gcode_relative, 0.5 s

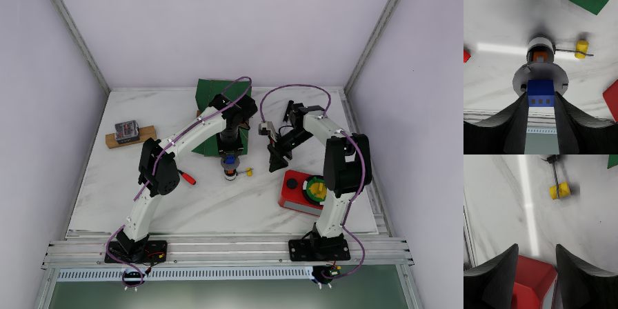R 287 -159 101, -19 70 -68, 90 -15 -41, 46. L 301 -8 139, 16 1 -99, 13 -99 1, 30. Camera -184 -6 960, 51 -1 -86, -1 -100 0

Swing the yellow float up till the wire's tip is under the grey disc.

T1 G91 G1 X0.8 Y1.8 Z-2.9 A6.8 B-5.5 C2.7 S46.7
T2 G91 G1 X-0.2 Y-0.1 Z-0.4 A-0.1 B-0.2 C-0.2 S0.0
